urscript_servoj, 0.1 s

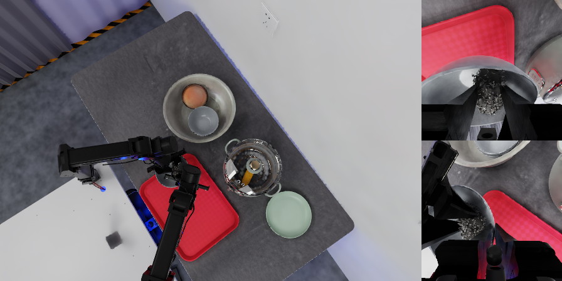R joints 40 121 120 -63 -11 5, 369 40 181, 20 41 -89, 62 -76 -21, 4. L joints -23 101 89 -58 21 -104, 344 91 159, 15 -45 -88, 96 -16 25, 34. Camera 394 -107 1300, 11 18 -98, 82 -57 -1
servoj([0.6910, 2.1186, 2.0910, -1.1005, -0.1969, 0.0949]) # right
rq_move(242) # right
servoj([-0.4056, 1.7654, 1.5455, -1.0067, 0.3660, -1.8140]) # left
rq_move(157) # left

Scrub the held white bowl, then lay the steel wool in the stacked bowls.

servoj([0.6916, 2.1124, 2.0792, -1.0907, -0.2077, 0.0904]) # right
rq_move(255) # right
servoj([-0.4444, 1.7758, 1.6041, -1.0757, 0.1401, -1.8271]) # left
rq_move(255) # left
